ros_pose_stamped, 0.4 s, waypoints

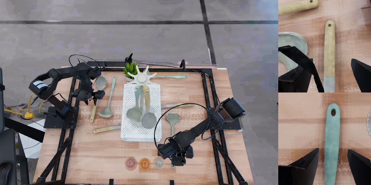R -211 -173 21, -26 0 -97, 6 100 -2, 37. L 79 319 77, -54 -5 -84, 12 98 -13, 49. Camera -283 4 1034, 42 2 -91, 1 -100 -1
right_pose: {position: {x: -0.2113, y: -0.1732, z: 0.0206}, orientation: {x: -0.031, y: -0.991, z: 0.005, w: 0.132}}
right_gripper: {position: 0.0369}
left_pose: {position: {x: 0.0794, y: 0.3188, z: 0.0775}, orientation: {x: -0.077, y: -0.955, z: 0.046, w: 0.281}}
left_gripper: {position: 0.0491}

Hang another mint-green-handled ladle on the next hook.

right_pose: {position: {x: -0.2134, y: -0.1732, z: 0.0121}, orientation: {x: -0.032, y: -0.991, z: 0.006, w: 0.131}}
right_gripper: {position: 0.0329}
left_pose: {position: {x: 0.0793, y: 0.3188, z: 0.0775}, orientation: {x: -0.078, y: -0.956, z: 0.047, w: 0.280}}
left_gripper: {position: 0.0496}
